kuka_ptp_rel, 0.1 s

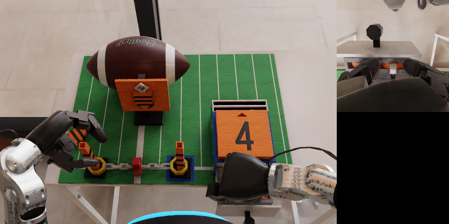R joints -50 -74 85 -13 -40 -18 -18, 209 -109 67, -2 0 -100, 4 100 0, 35, tips -13 62 129, -14 105 126, -48 44 59. L joints -16 30 15 -26 26 36 -67, 269 150 196, -20 -77 -61, 98 -22 -4, 36, tips 10 64 125, 11 108 131, 47 44 55. Camera 3 -6 757, 52 3 -85, -3 -100 -5

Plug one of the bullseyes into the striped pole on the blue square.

R: PTP_REL {A1 -0.03, A2 -0.04, A3 -0.01, A4 -0.08, A5 0.06, A6 0.00, A7 0.09}
R: GRIP(40.4)
L: GRIP(42.3)
